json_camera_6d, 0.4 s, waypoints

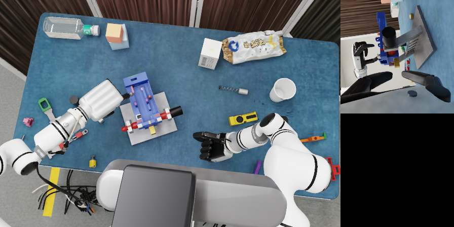R 76 72 1014, -90 -39 20, 4 36 93, 14, tips -10 81 127, -8 119 133, -15 88 81, -33 87 76, -52 92 73. L -160 -26 965, 24 7 97, 72 -68 -13, 50, tips -7 63 139, -6 133 146, 6 89 89, 23 90 84, 42 97 82. Camera 1105, 0 -21 -98
{"right": {"position": [0.076, 0.072, 1.014], "rotation": [0.432, -0.847, 0.310, 0.045, 0.364, 0.930], "gripper": 0.014, "thumb": [-0.010, 0.081, 0.127], "index": [-0.008, 0.119, 0.133], "middle": [-0.015, 0.088, 0.081], "ring": [-0.033, 0.087, 0.076], "little": [-0.052, 0.092, 0.073]}, "left": {"position": [-0.160, -0.026, 0.965], "rotation": [-0.648, -0.731, 0.215, 0.723, -0.679, -0.128], "gripper": 0.050, "thumb": [-0.007, 0.063, 0.139], "index": [-0.006, 0.133, 0.146], "middle": [0.006, 0.089, 0.089], "ring": [0.023, 0.090, 0.084], "little": [0.042, 0.097, 0.082]}}

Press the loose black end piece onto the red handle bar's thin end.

{"right": {"position": [0.063, 0.014, 1.023], "rotation": [0.373, -0.903, 0.211, 0.005, 0.230, 0.973], "gripper": 0.047, "thumb": [-0.010, 0.069, 0.130], "index": [-0.009, 0.130, 0.136], "middle": [-0.015, 0.088, 0.081], "ring": [-0.033, 0.087, 0.076], "little": [-0.052, 0.092, 0.073]}, "left": {"position": [-0.163, -0.017, 0.968], "rotation": [-0.720, -0.599, 0.351, 0.587, -0.795, -0.153], "gripper": 0.047, "thumb": [-0.007, 0.063, 0.139], "index": [-0.006, 0.133, 0.146], "middle": [0.006, 0.089, 0.089], "ring": [0.023, 0.090, 0.084], "little": [0.042, 0.097, 0.082]}}
